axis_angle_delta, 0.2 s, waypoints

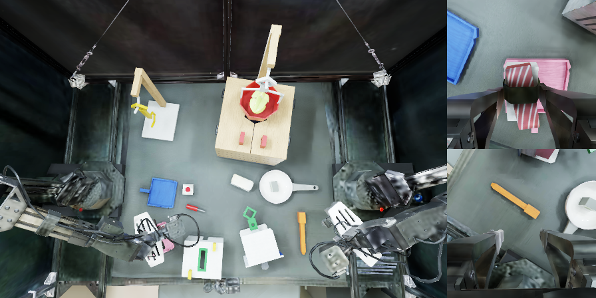R -111 -283 198, -14 18 -97, 83 56 -2, 42. L -143 236 64, 0 -1 -100, -92 -39 1, 36. Camera -1 1 881, 17 2 -98, 0 -100 -2

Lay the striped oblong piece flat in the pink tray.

right position: -0.3 0.2 1.3; rotation: 0.70 0.20 -0.68 2.3; gripper: 4.2
left position: 0.1 1.2 -0.8; rotation: 0.77 -0.63 -0.11 1.1; gripper: 3.3
